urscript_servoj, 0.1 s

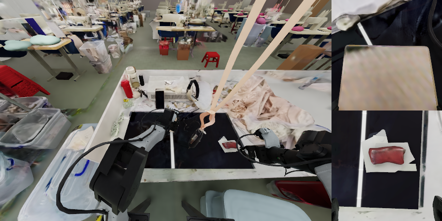R joints -43 91 78 -58 -19 -47, 296 -390 170, 45 2 -89, 12 -99 4, 98. L joints -21 120 78 -5 2 3, 502 -13 55, 63 -29 -72, -42 -91 0, 64. Camera 144 22 629, 63 2 -78, 5 -100 1
servoj([-0.7502, 1.5848, 1.3646, -1.0096, -0.3316, -0.8223]) # right
rq_move(1) # right
servoj([-0.3729, 2.0972, 1.3655, -0.0799, 0.0432, 0.0450]) # left
rq_move(89) # left

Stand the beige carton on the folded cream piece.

rq_move(0) # right
servoj([-0.3731, 2.0969, 1.3640, -0.0783, 0.0430, 0.0448]) # left
rq_move(0) # left
